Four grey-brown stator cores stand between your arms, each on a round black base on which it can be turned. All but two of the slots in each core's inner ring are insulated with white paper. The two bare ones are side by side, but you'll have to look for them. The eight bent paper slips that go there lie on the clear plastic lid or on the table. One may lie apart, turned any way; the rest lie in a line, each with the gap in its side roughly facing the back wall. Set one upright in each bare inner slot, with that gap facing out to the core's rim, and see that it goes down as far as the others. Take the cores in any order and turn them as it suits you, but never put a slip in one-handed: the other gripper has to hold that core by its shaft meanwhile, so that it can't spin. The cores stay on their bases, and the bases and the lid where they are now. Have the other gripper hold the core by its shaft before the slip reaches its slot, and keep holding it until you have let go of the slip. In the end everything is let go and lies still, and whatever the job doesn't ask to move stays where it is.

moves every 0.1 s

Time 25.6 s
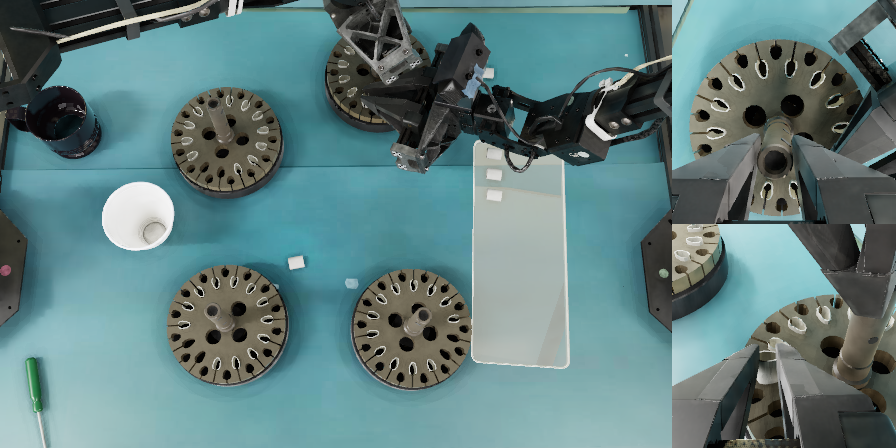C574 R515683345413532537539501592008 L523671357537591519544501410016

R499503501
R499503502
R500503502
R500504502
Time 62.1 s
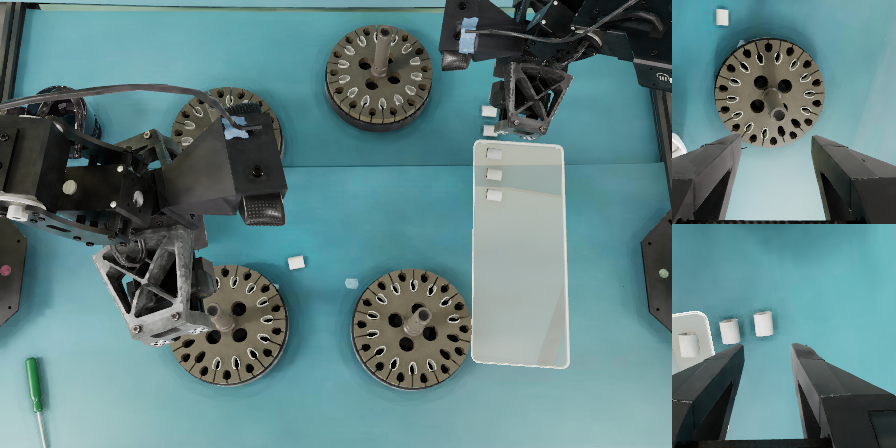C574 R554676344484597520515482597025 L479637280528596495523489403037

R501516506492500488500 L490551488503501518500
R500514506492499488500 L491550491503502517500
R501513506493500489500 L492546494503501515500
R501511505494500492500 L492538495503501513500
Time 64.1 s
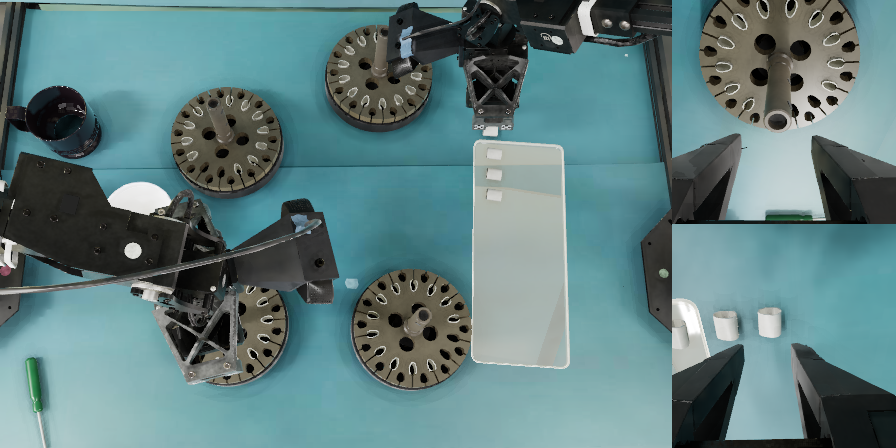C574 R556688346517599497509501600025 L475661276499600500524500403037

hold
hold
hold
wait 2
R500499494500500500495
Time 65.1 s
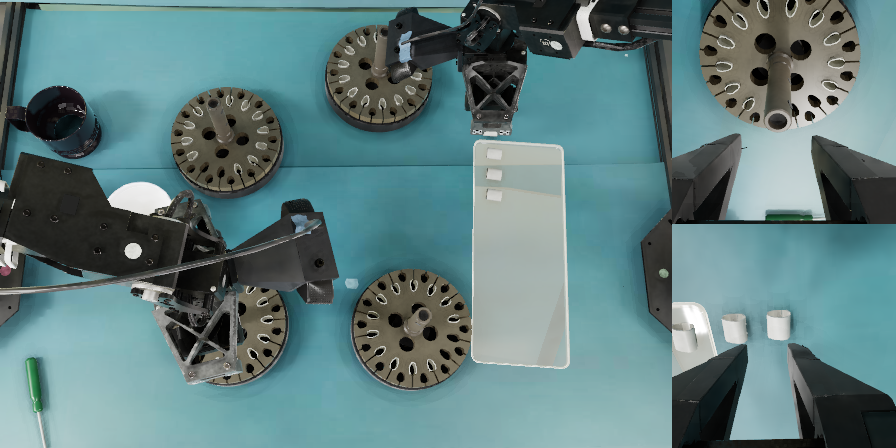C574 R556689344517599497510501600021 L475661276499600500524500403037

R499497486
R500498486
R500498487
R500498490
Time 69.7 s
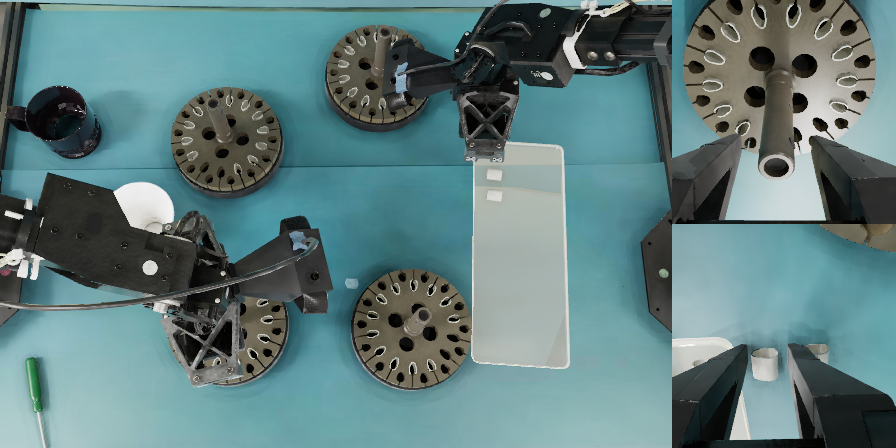C574 R555697340517599498510501599015 L474672276499600500523500403030

R500503500499500500480 L501499500500500500463
R500501501500500500491 L500499500500500500477
R501501500500500500494 L501500500500500500484
R500501501500500500494 L500500500500500500484
R501501501500500500494 L500500500500500500484
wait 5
R498497500504500504493 L500500500500515500490
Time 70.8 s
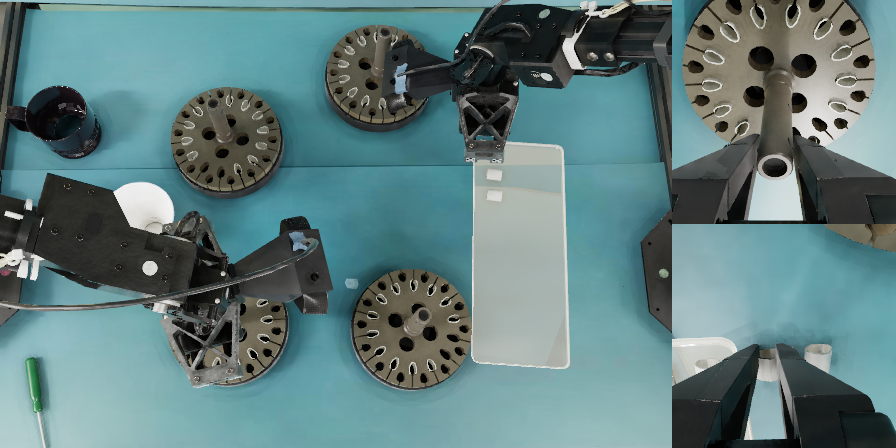C574 R555697339516599498510500599008 L474672276499600500521500402016

R495494498508499508493 L500500500500530500490
R487489495512497512493 L501500500500539500490
R481485491513496516493 L501500500500541500490
R472481486513493519493 L501499500500540499490
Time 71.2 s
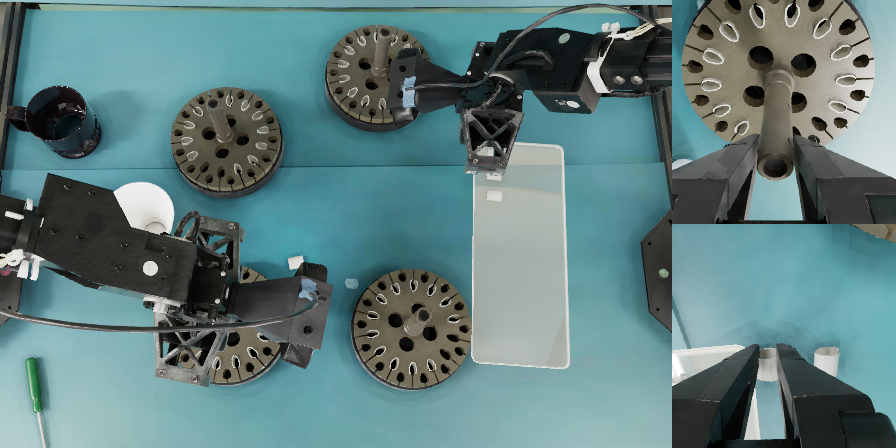C574 R552695337503599511508489599008 L474672276499600500474500403016

R468478485513492520493 L501500500500541499490
R465479483511492520493 L501500499500540500490
R463478481509492520493 L501499499499539500490
R473484486506494514493 L501500498499526500490
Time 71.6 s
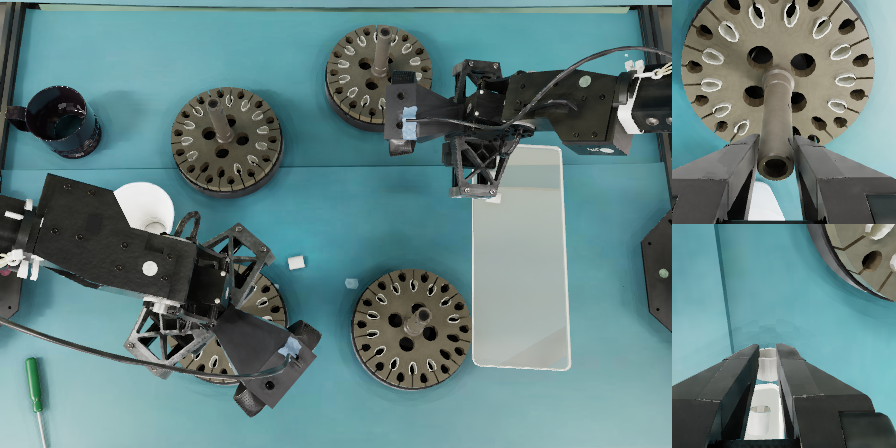C574 R541690331481596522503478598008 L474672276499600501432500427016

R472484486504494514493 L501499498499524499490
R469483484504494515493 L501499498499528500490
R470483485503494515493 L501500497499525500490
R468482482502493515493 L501500498499525500490
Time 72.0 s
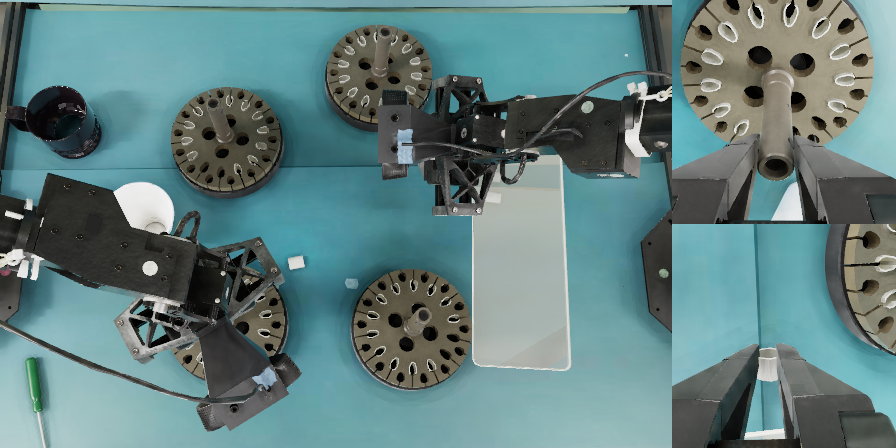C574 R532687326466591523499475597008 L474672277499600501412499452016

R465482482502493516493 L501500497499527500490
R465482481502494515493 L501499497499527500490
R464482480501494515493 L500499497499526500490
R461482479499493516493 L500500497499527500490
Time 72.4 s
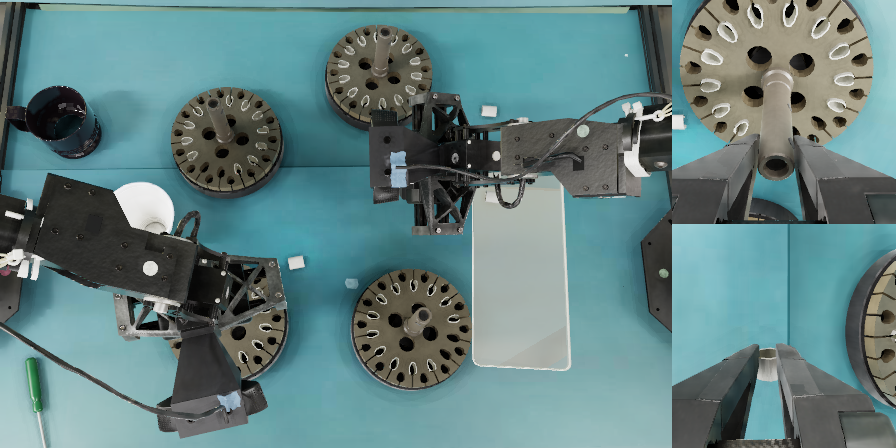C574 R522684319451584521496474596008 L475672277499600501401499483016

R460483479499493516493 L501499497499527500490
R457481479498493516493 L500499496499517499490
R456481477497493516493 L500499496499507499490
R456481478497494516493 L500500497
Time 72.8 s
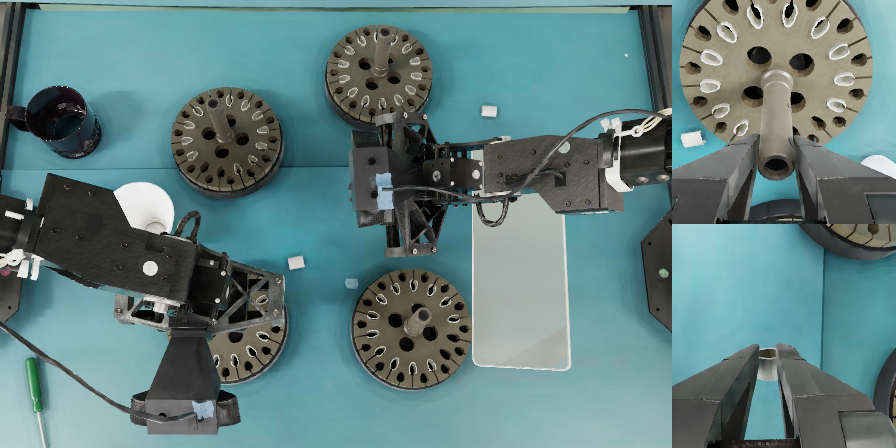C574 R510681311437576514492476597008 L475672277499600501400499501016

R456482478496494517493 L499499497
R456482477495493516493 L499499496
R457481477494493516493 L499500497
R457480477494491516493 L499499497
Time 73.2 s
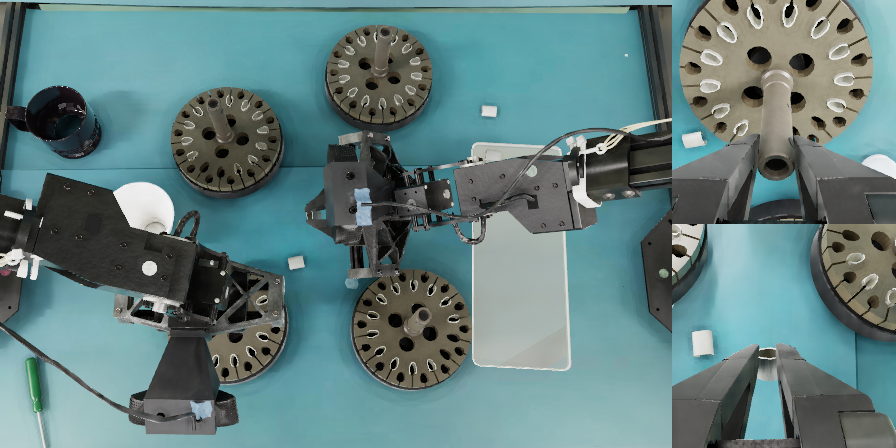C574 R497678304425565506492481598008 L475672277499600501400499502016

R458482476495489515493 L499499497
R462484478495491514493 L499500497
R461483477493492515493 L500500497
R459483476491492516493 L500500497
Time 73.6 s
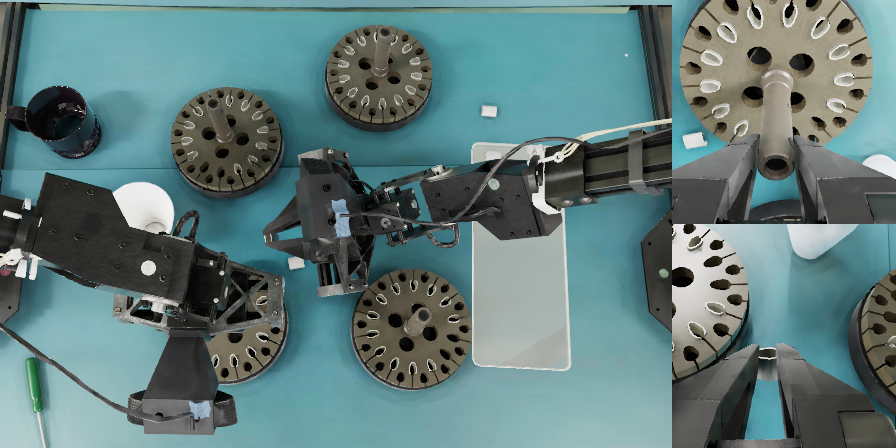C574 R485677297416554493484487598008 L475672277499600501400499502016

R466483482492493514493 L500499497
R469484483491493513493 L500500498
R470486485489493513493 L499500498
R474486487491494512493 L500499497
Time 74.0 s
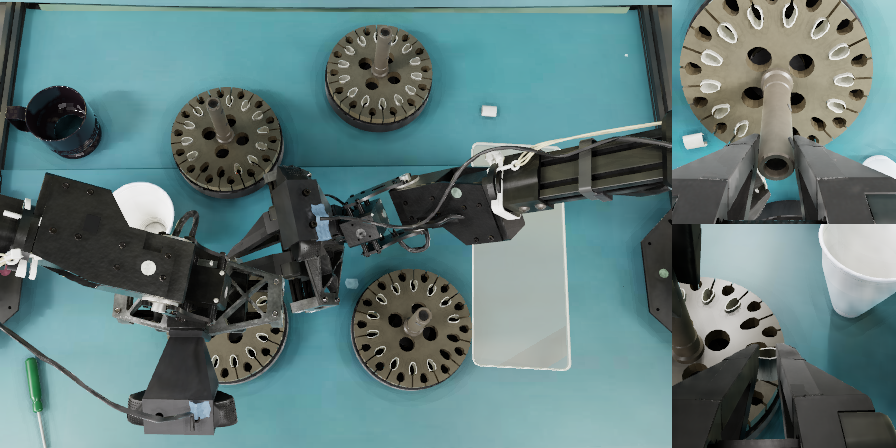C574 R477677290412543480476496597008 L475672277499600501400499502016

R478488491493495510493 L500499497
R480491494494496508493
R483491496496497507493
R487491500498499506493
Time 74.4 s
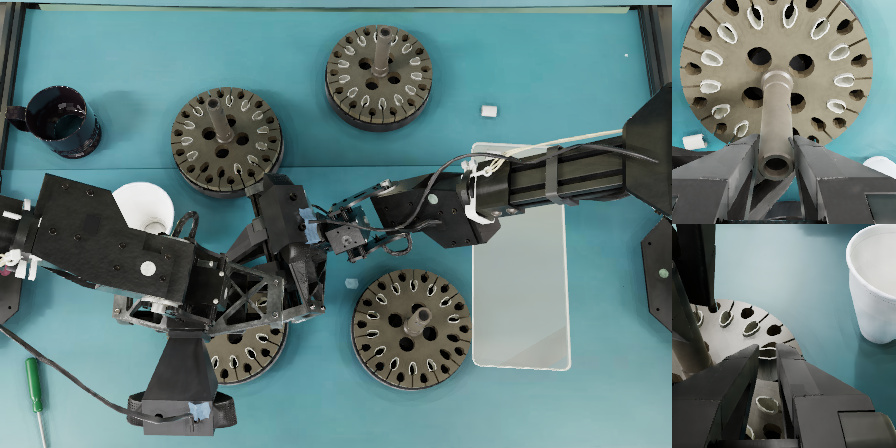C574 R472679286411537473472501596008 L475672276499600501400499502016

R491492502499500505493
R492493504499500504493
R492492504500500504493 L501500502
R492492505500501504493 L501500504
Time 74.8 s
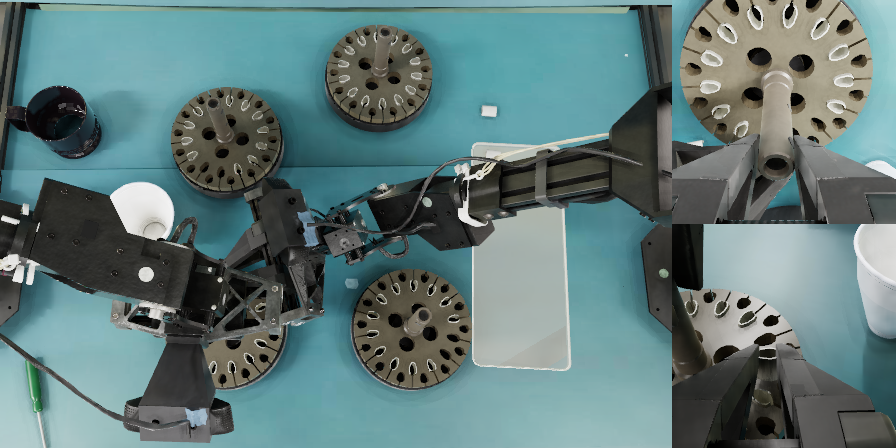C574 R472682286411537472471502596008 L474672275499600500400499503016

R493493506500501504493 L502500504
R492489504500501505493 L501500504
R493488505500501504493 L501500504
R493487505500501504493 L501500504
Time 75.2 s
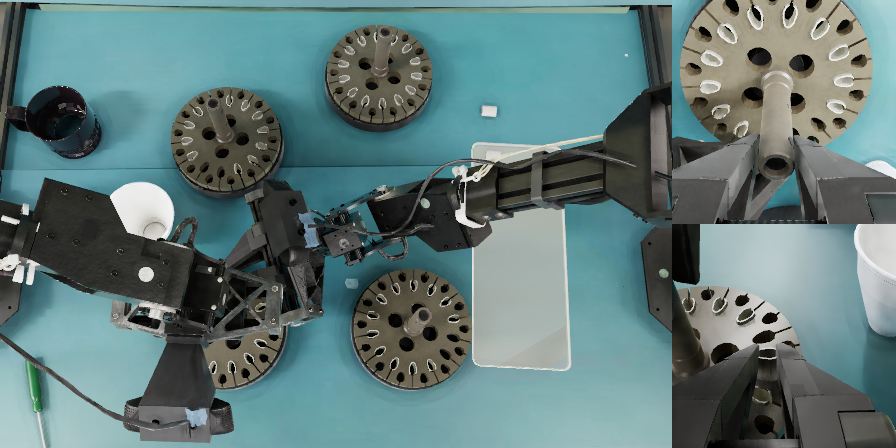C574 R472683286411536472471502596008 L474672275499600500400499503016

R493487505500501504493 L501500504
R493487505500501504493 L501500503
R493488505501501503493 L501500503
R494488504501500503493 L501500503
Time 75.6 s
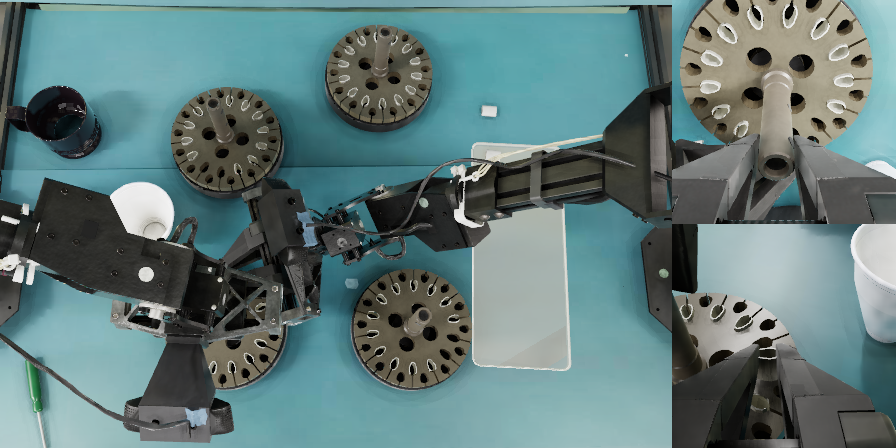C574 R471682286410535472471502596008 L474672275499600500400499503016

R496490504 L501500502
R498493503 L501500503
R499494502 L501500502
R499495500
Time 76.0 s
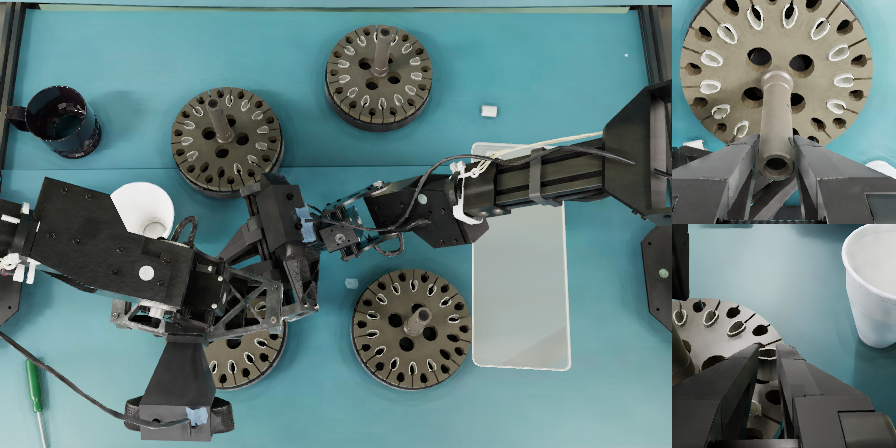C574 R470681287410534473472501596008 L474672275499600500400499503016

R499495499
R499495499
R499495500
R500498500
hold
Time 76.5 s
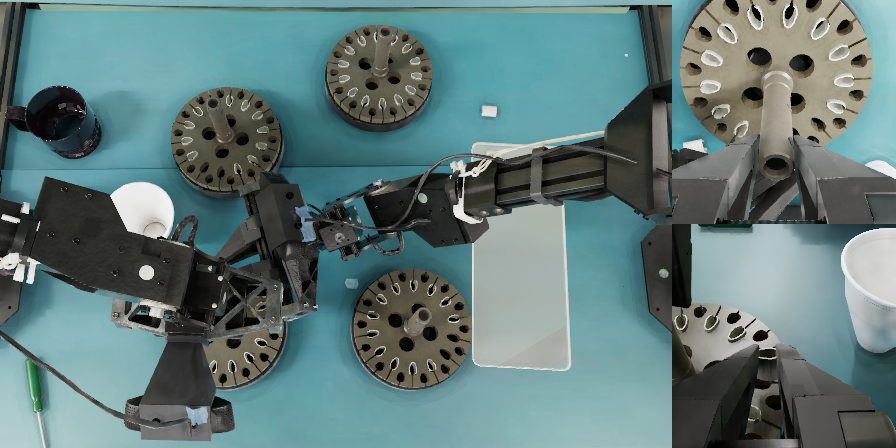C574 R470680287410533473471501596008 L474672275499600500400499503016

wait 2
R501501497
R502503494
R503504493
R503506494
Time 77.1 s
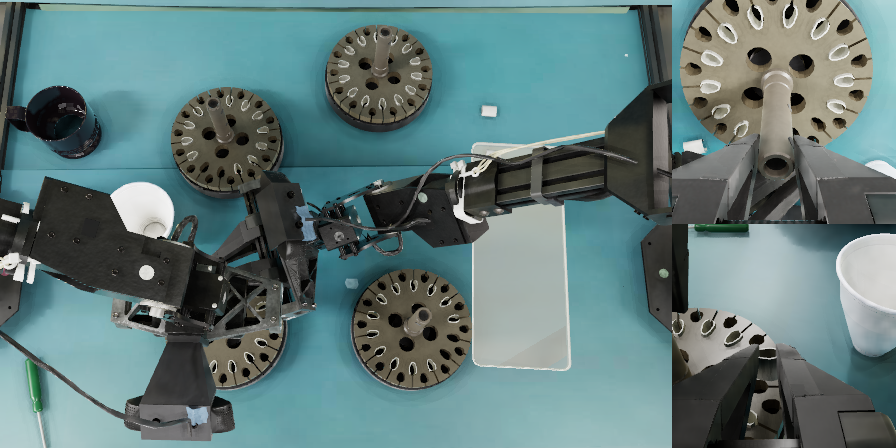C574 R470679288409532474472500596008 L474672275499600500400499503016

R504509493
R504511493
R505512493
R505513494
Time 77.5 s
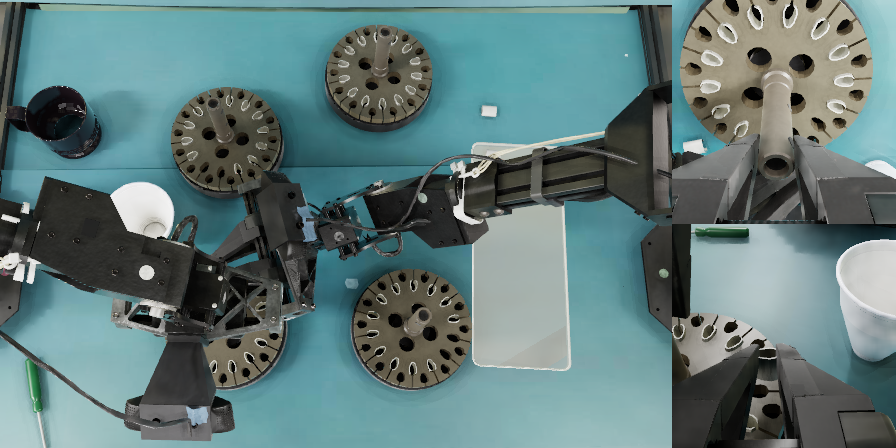C574 R470679287409531474472499596008 L474672275499600500400499503016

R505515494499499497493
R505514494499499497493
R505515494499499497493
R505516494499499497493
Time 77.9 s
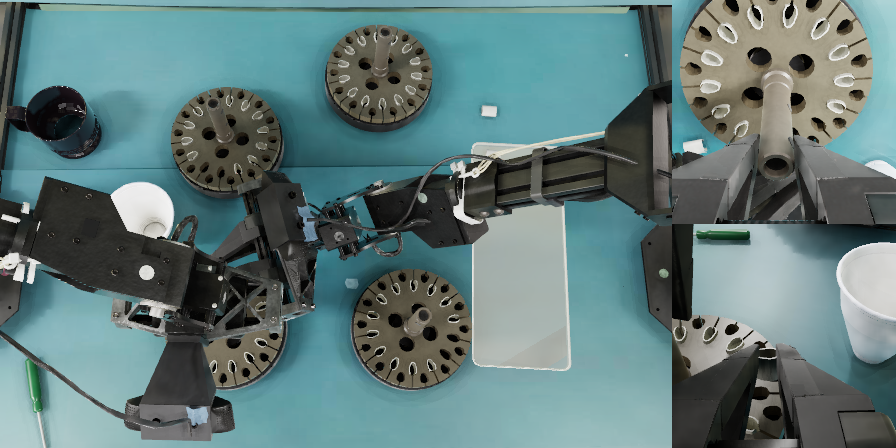C574 R469678287409530473472500596008 L474672275499600500400499503016

R505516494499499496493
R505514495500500497493
R504510497
R502506498
